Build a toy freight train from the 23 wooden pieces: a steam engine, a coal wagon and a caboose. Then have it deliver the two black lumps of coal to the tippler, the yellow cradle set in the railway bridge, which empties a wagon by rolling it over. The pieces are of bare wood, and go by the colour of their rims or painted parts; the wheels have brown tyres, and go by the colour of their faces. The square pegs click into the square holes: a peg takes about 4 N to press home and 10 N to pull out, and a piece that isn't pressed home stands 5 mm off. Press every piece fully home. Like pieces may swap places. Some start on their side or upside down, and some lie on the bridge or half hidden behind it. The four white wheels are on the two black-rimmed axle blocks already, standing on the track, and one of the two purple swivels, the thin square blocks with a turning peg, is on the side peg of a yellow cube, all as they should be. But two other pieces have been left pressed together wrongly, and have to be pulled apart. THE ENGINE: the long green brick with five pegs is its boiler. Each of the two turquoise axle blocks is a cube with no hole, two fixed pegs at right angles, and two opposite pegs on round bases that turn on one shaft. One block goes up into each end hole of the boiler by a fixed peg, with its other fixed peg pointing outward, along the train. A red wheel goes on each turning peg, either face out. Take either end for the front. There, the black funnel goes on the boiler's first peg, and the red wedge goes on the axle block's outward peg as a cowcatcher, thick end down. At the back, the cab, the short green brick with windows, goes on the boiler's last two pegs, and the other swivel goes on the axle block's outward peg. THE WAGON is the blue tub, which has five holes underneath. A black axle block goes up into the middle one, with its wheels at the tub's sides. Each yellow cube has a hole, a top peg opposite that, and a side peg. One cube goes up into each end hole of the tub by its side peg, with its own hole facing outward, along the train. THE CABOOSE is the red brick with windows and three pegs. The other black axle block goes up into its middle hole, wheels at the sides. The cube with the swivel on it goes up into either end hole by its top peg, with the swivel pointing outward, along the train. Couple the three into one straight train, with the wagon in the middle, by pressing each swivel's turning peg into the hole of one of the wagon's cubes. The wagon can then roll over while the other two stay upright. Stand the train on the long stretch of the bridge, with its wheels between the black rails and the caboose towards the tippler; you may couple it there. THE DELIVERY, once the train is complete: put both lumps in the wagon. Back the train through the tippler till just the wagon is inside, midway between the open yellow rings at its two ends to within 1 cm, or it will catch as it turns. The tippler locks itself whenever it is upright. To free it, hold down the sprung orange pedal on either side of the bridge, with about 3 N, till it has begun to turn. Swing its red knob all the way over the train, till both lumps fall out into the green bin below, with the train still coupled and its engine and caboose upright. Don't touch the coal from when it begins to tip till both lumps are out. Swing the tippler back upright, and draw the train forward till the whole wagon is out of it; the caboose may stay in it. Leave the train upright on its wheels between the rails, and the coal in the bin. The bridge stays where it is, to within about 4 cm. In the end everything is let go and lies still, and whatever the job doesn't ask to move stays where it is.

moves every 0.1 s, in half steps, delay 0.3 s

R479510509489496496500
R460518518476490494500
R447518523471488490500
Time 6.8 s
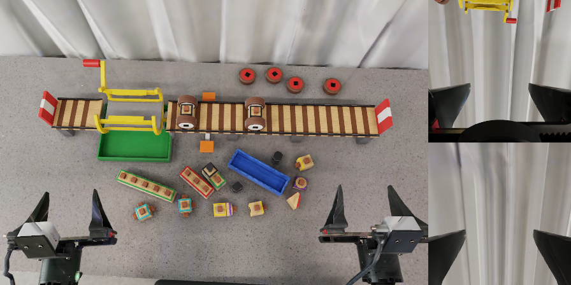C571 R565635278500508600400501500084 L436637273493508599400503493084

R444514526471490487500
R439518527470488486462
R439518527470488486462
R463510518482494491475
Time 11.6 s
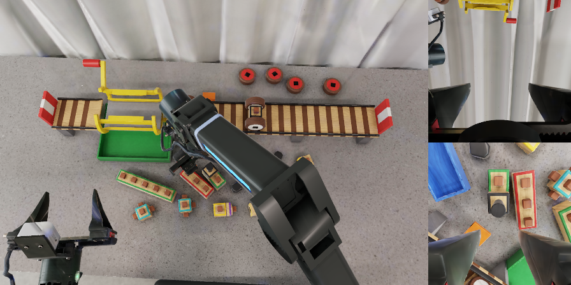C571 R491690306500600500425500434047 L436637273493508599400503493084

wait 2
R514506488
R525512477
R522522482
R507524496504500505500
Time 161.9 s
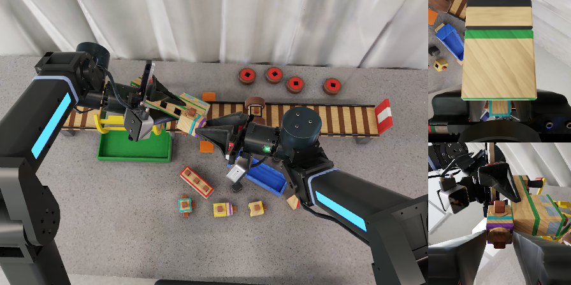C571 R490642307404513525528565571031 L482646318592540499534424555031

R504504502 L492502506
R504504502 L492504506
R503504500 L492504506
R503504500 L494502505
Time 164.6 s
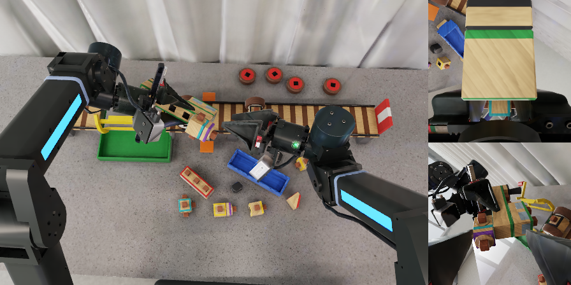C571 R505643312408514535533577555066 L487648316590544494539427556031

R535516552462526511500 L508516494497504513490
R537518550462526511500 L508516494497502513490
R537518550462526511500 L506518495496502511490
R535518549461526512500 L506518495496502511490
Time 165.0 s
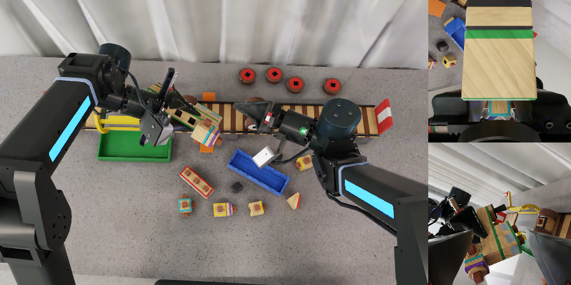C571 R511645322413517546534589532066 L490650314587548491544431557031

R535518549461526512500 L505516493496502511490
R535520549461526512500 L505516493496502511490
R537522547461526512500 L505516496498502510490
R537522547461526512500 L505516496498502510490
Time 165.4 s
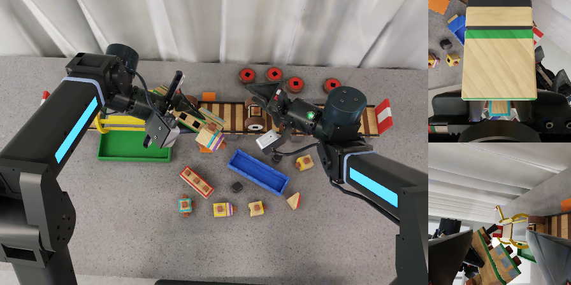C571 R517647331419523555531595506066 L492651312585552489548434558031

R537522547461526512500 L503516497498502510490
R524516529475518508500 L500514500499500508490
R520516525477516506500 L500514500499500508490
R520512527477516506500 L500514500499500508490
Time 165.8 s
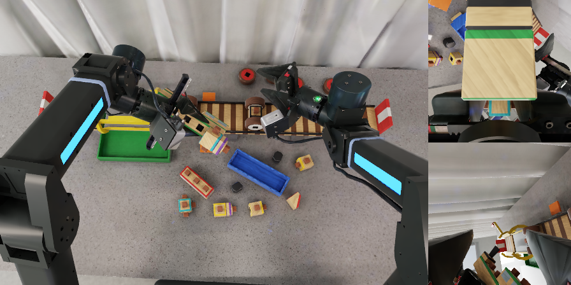C571 R523650340427530561523595480066 L493652311583554487551437559031

R524512529475516508500 L500514497499502508490
R518512519484512506500 L499512498501502507490
R514512514485510504500 L497512500499500506490
R513510515487508503500 L497512500499500506490
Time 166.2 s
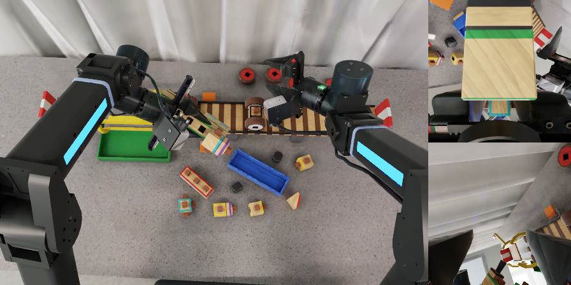C571 R527652346431536563517592465066 L494653310582556486552438559031

R514508517487508503500 L498512501498500507490
R514510514488510505500 L500512500501502507490
R512510514488510505500 L499512498501502507490
R512508514488508505500 L497512500499500506490
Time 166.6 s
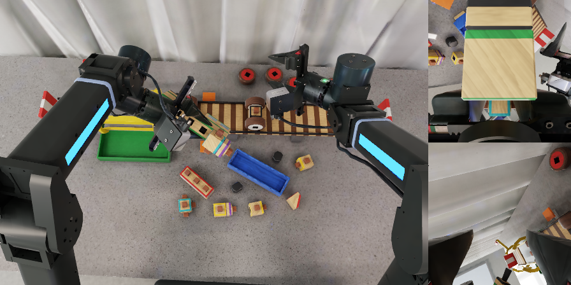C571 R529653348433540563513590457066 L495653310581556485553439559031

R512506514490508503500 L496512501499500506490
R509506508493506501500 L496510501499500506490
R505506503 L496510501499500506490
R504506502 L496510501
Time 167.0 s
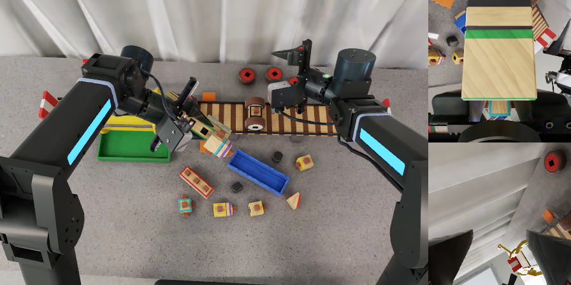C571 R531654351436543564508587451066 L495654310581557484554440559031

R503504503 L496510501
R503502503 L497508503
R503502503 L498504501
hold
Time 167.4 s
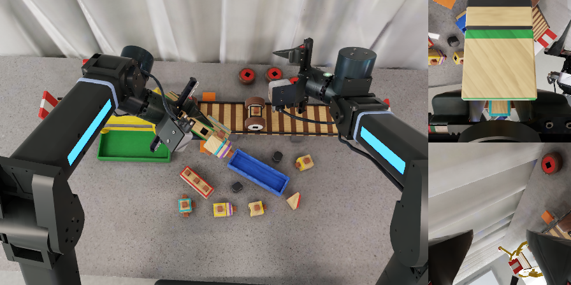C571 R531654351437544564508585449066 L495654310580558484554441560031

hold
hold
hold
R514506517488508505500 L503502497500502503490
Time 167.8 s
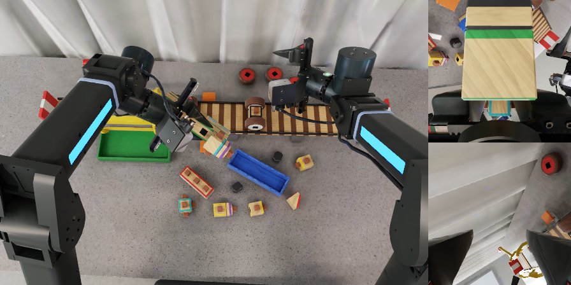C571 R532654352437544564507585448066 L495655310579559484555442560031

R527512532476518509500 L506504498
R537522532469526513500 L509506495498502504490
R542528525467530514500 L508508494497502505490
R542534517470530514500 L506508495
R547536513473532515500 L506508495497500505490
R549536509476534515500 L506508495
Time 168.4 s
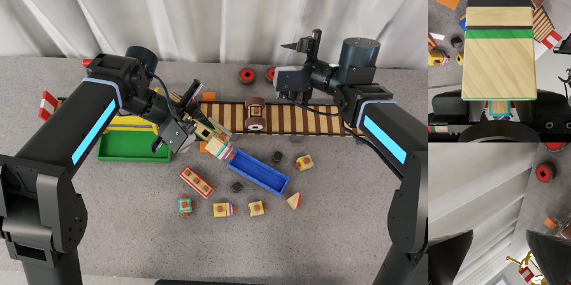C571 R536656357441548565498580439066 L496656309578560483557443559031

R549534509479536515500 L508508494497502505490
R549534509479536515500 L508508494
R550536510479536515500 L508508494497502505490
R550536510479536515500 L508508494
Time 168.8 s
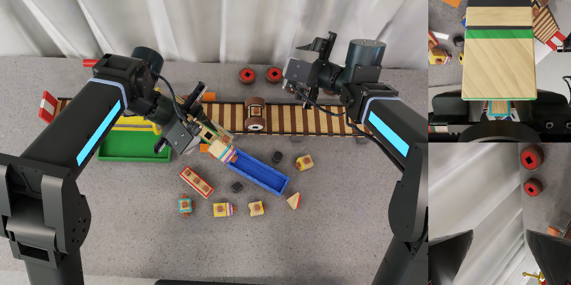C571 R546663360451556567476565428066 L498657308576562481559446560031

R550534510479536515500 L508510494497502505490
R550534510479536515500 L508510494497502505490
R549534509479534515500 L508510494497502505490
R549536509479534515500 L508508494497502505490
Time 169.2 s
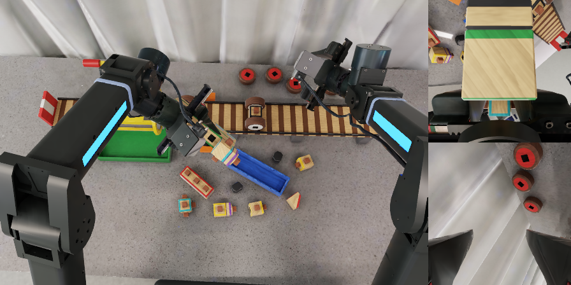C571 R555669361461561569456554428066 L499658307574564480561448560031

R549536509477536514500 L508506494497502505490
R550536508477536514500 L508508494497502505490
R549534506479536515500 L508508494497500505490
R549536506479536515500 L508510494497500505490
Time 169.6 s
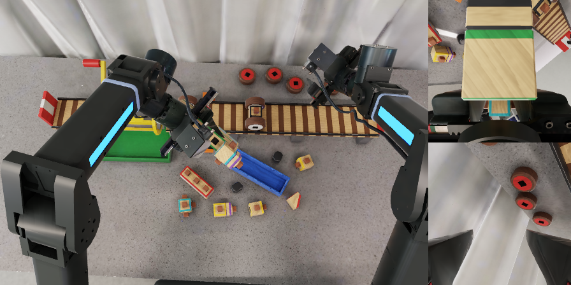C571 R566677364472568568434538435066 L501659306572566477564451560031

R549536506479536515500 L509510492497502505490
R546538506477534514500 L509512492498502507490
R549538506477534514500 L509510492496502508490
R548536504477532514500 L511510491496502508490
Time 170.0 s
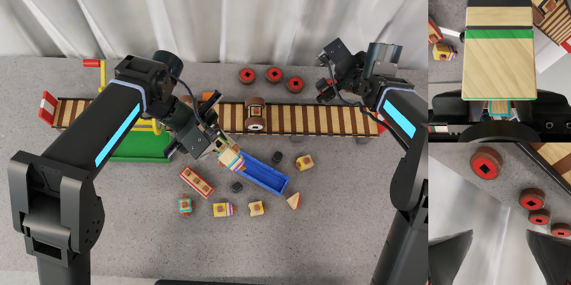C571 R575684365481575563418523448066 L502660304569568475566455560031

R541532502480530514500 L511510491495502507490
R526524500486520509500 L508508494497502505490
R518520500489516506500 L508510494497502505490
R517518504491514505500 L508510494497502505490
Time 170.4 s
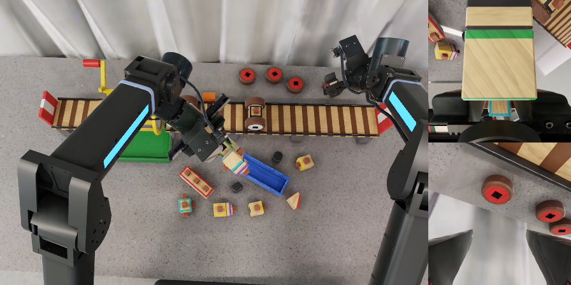C571 R584689367487581557408511463066 L504662303566570473568458560031

R518518503491512505500 L509510492495502507490
R513516500494508502500 L505506493
R506514501 L505506493497502505490
R502514506498502501500 L506508492498502507490
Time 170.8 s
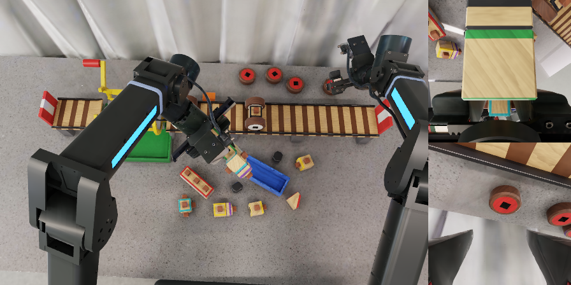C571 R589694367490585552403503475066 L507663302563572470571462560031

R502514509498502501500 L508510491498502507490
R502516506498502501500 L509512490495502507490
R502516506497504500500 L509512492495502507490
R502512506 L505508493497502505490
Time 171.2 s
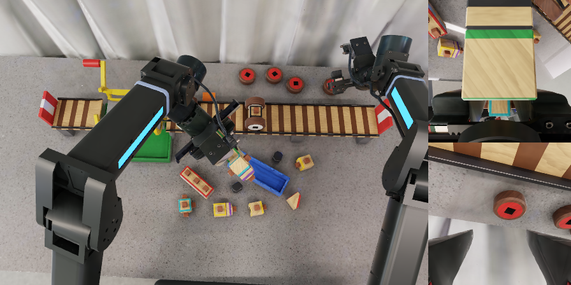C571 R590696368490586550402501479066 L508664300560573469573466559031

R501508502 L502504496
hold
hold
hold
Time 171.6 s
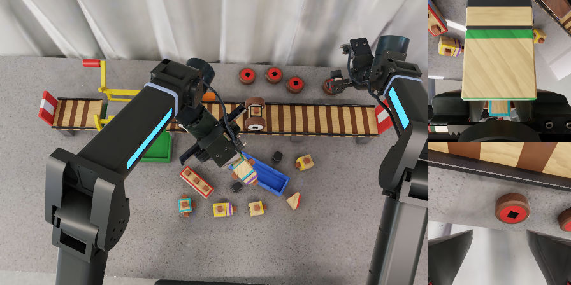C571 R591698369491587549402500481066 L510666299558575466575469559031

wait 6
R490506491500490500500
R478512479500480500500
R474520488501480502500
R478512508506484501500
R484514516506490501500
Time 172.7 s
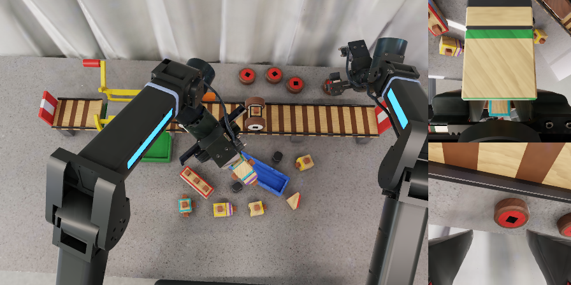C571 R590701367490588547402501478066 L510666299557575466575470559031

R487516506501494502500
R491516505
R493508511
R493510511
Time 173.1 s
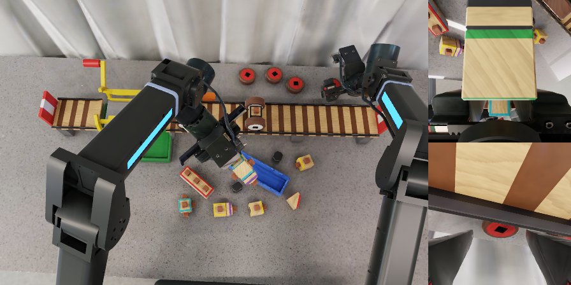C571 R587705367487587548404501470066 L510666299557575466575470559031

R492512506
R493514504
R494514505
R495510504
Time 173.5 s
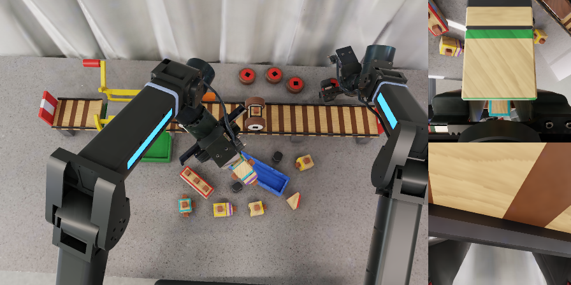C571 R586707369486587548405502470066 L510666299557575466575470559031

R497504500
R496500498
R496498498500498503460
R496498498498498501460
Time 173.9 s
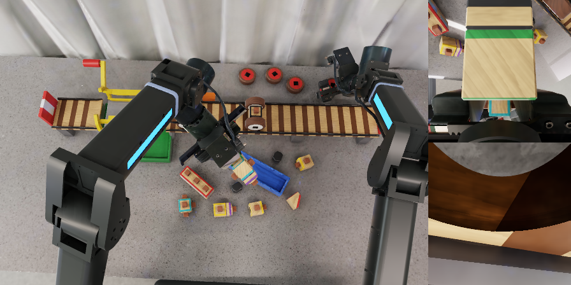C571 R586710370486587548405502469066 L510666299557575466575470559031

R497498500498500501460
R500498500498500501460
R499500498501500502460
R499502498500500500460
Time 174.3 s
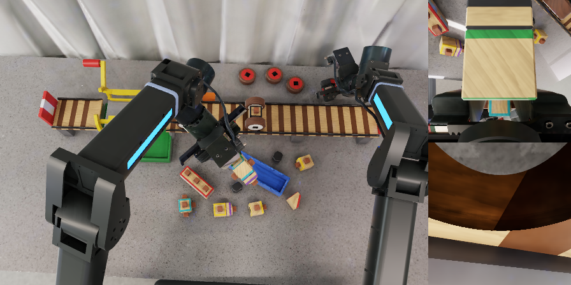C571 R586709369486587548405501469052 L510666299557575466575470559031

hold
hold
hold
hold
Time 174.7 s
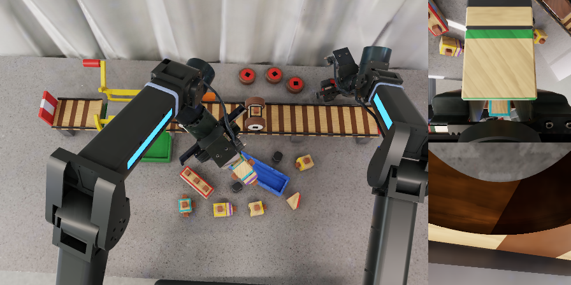C571 R585710369485587548405501469052 L510666299557575466575470559031

R499480498
R497456497498500501490
R487434485495504507490
R478420477493508511490
R480446485495506509490
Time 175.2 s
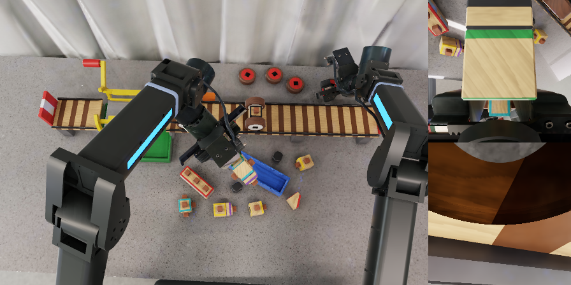C571 R585710369485587547405501469052 L510666299557575466575470559031

R471460475490508513490
R464464457486510517490
R459452454485512520490
R458444459487512519490
